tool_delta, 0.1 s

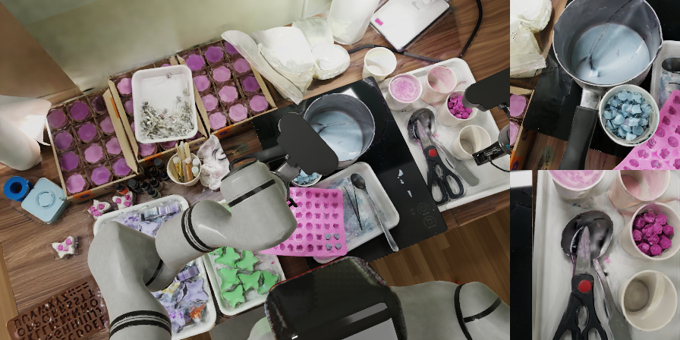R 458 859 235, 17 98 6, 92 -18 35, 21. L 41 795 161, 11 97 24, 60 12 -79, 20. Camera 1008, 0 97 24, 100 0 0

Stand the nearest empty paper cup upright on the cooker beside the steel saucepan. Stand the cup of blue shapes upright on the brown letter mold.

R500500500500500500501 L517521501500498505499
